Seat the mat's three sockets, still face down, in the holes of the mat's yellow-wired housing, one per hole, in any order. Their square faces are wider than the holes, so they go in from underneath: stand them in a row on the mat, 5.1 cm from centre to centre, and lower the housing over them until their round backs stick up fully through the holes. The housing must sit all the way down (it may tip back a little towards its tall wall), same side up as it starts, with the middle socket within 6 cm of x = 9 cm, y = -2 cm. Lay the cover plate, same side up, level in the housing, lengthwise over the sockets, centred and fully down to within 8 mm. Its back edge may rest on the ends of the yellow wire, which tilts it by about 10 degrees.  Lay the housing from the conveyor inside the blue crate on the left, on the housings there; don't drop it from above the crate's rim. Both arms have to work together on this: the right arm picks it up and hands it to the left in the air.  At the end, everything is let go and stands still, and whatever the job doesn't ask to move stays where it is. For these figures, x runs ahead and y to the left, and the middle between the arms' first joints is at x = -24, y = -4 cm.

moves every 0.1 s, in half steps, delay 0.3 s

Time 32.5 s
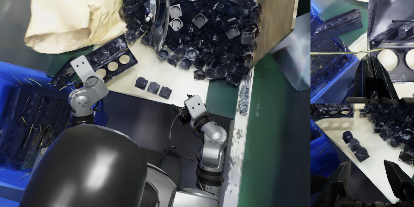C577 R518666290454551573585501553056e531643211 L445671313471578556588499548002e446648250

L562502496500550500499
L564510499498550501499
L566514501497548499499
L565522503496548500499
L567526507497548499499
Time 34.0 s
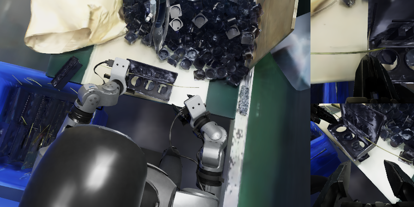C577 R518666290454551573585501553056e531643211 L474676314522577560594499467002e436644257

L509506507500506500499
L505506507500504500499
L500504506
L496500506
L494498507
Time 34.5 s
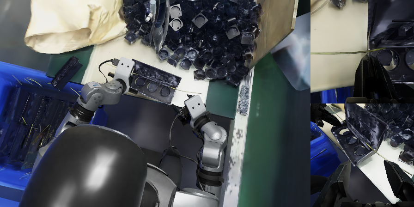C577 R518666290454551573585501553056e531643211 L477678314526578557592499460002e436643259

L494498507
L494498507
L496498506
L496498506
L497498503
hold
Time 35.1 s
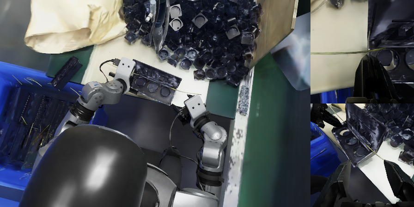C577 R518666290454551573585501553056e531643211 L477678315526578557592499460002e436643259

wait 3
L504502500
L510504503
L510506503
L508506499
L506504498
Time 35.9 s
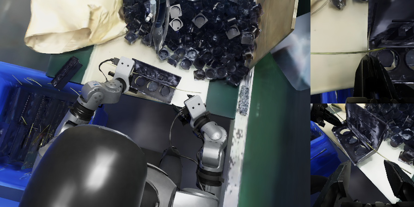C577 R518666290454551573585501553056e531643211 L477678316525577558592499461002e436643260

L506504498
L506508498
L506510498
L503512497
L501512497
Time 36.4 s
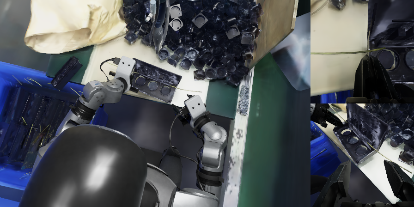C577 R518666290454551573585501553056e531643211 L478679316525577558592499461002e437643260

L501514497
L501516497
L499518496
L499516496
L499516496
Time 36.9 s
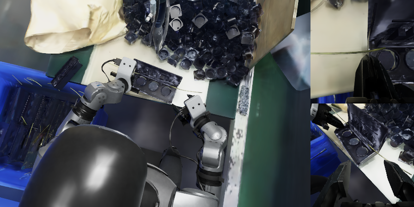C577 R518666290454551573585501553056e531643211 L478680316526577558592499461002e437643260

L499518498
L499516496
L499516496
L500516496
L499516498
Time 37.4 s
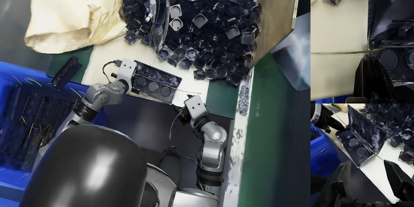C577 R518666290454551573585501553056e531643211 L478683316525577558592499461002e436643259

L500516496
L500518496
L500516496
L501512497
L500508496
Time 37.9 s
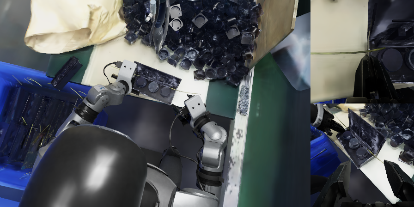C577 R518666290454551573585501553056e531643211 L478686316525577558592499461002e436643259

L500508494
L499508492
L499508492
L500508494
L500508494
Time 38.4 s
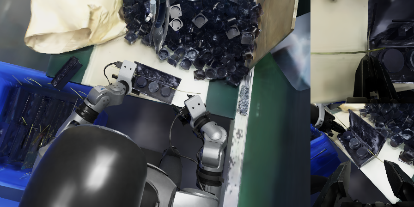C577 R518666290454551573585501553056e531643210 L478686317526576559592499462002e437644259

L500500500500500500499
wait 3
R529498493497508499500 L500500500500500500514
R559496486497516499500 L500500500500500500513
R581494482496524500500 L500500500500500500510
R560492490497518499500
R562492489497518499500
R569492485497520499500
R584492479497524499500
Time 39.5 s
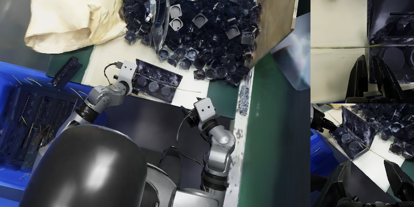C577 R529666288463554576590501544056e533642208 L478686316526577559592499461014e437644259

R563496485497518499500
R563496480496520500500 L499488496
R569498474496522500500 L496478491
R583498466496526500500 L493468488
R562498477497520499500 L495474491
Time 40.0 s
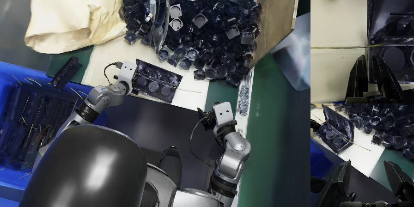C577 R542664285474555579595500532056e535641206 L478686316526577559592499461014e436644258

R562496472497520499500 L492474495
R566496464496524500500 L489474493
R579498453494528500500 L485470493
R557496465496522500500 L488476496
R558496461496522500500 L478480504499502503500
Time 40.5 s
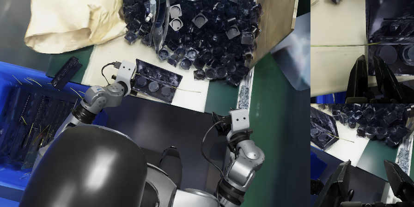C577 R557664278487558580599500516056e536639204 L477681314526577559592499461014e435644258

R561498453496524500500 L468484512498504505500
R572498443496528500500 L460480517498506505500
R555498458497520499500 L475484512
R551496453497520497500 L473488512497504503500
R553498443495524498500 L470486518497504503500
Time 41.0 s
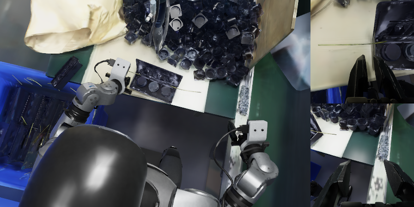C577 R569664269501561579600501499056e536638200 L472677315525578558591502459014e432642259

R562496432495528498500 L457484523498504505500
R549498449497522499500 L470488516
R543498445497522499500 L470488516497502503500
R544498436496524500500 L467486519497504503500
R549498421494528500500 L453484524498504505500
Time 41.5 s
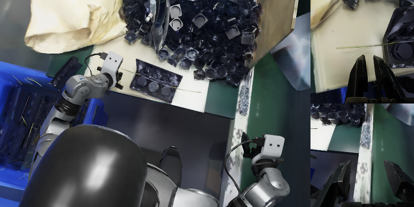C577 R579665259513564576599500483056e536636197 L465674318524580556590504456014e427637262

R537498439496522501500 L468490516
R532500437496522501500 L468492516499502503500
R530500427496524501500 L462490519500502504500
R533502413496530501500 L449488524498502507500
R526498434497522499500 L464492518
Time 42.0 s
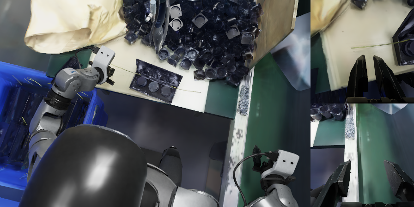C577 R587664247524565572595499469056e534634193 L459673320525582552588504452014e423632265

R524498433497522499500 L463494516500502504540
R522500421496524500500 L459494516500504504540
R522502406494530500500 L446492521501504508540
R516500430496522500500 L461494517500502504521
R512498429496522500500 L461496515500502504509
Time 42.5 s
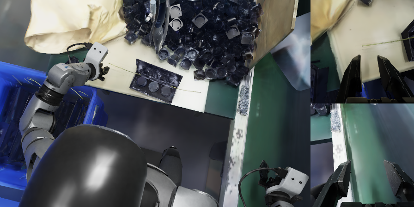C577 R592665233534568565589499454056e531633190 L451672323523584550586507449047e419628266

R509500417496524501500 L456498514500502504500
R507502401494530502500 L443498519501502508500
R507500427496522500500 L459496516
R500500427496522500500 L456498514502500506500
R494500417496524500500 L454500513502502506500
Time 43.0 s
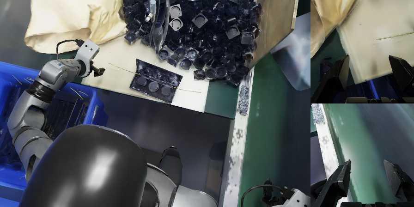C577 R594667217543570556580499440056e527632186 L443673325522586546583508445068e416623266

R490502399494528502500 L443502513501502508500
R494498423496522501500 L455500511
R491498426494522500500 L455502511502500506500
R482500419494526500500 L451504512502502506500
R476502402493532503500 L442506511503502507500
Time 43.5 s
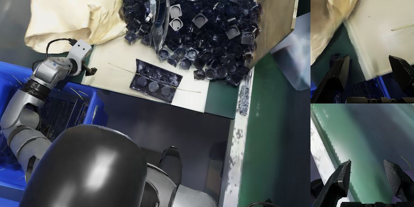C577 R592668203550572548571498429056e522630184 L435675326521587544581510442068e415621266

R486496424494524500500 L452504508502500506500
R482496424494522500480 L454502509502500506500
R473498416494524500480 L447506507500500506500
R465500406494526502488 L441508507501500508500
R474496426494520500500 L450500510503500507500
